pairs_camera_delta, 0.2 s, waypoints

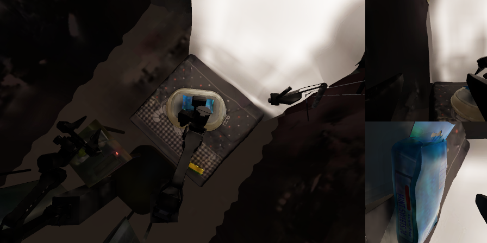R 73 -74 1026, 9 -61 79, 8 -78 -62, 86. L -353 12 827, 64 -76 0, 76 64 -4, 70. Camera 1119, 0 -12 -99

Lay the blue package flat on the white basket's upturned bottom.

R: position x=+0 y=+0 z=+0 | L: position x=+0 y=+0 z=+0 rotation rx=+0.1 ry=+0.0 rz=+0.0 grip=+1
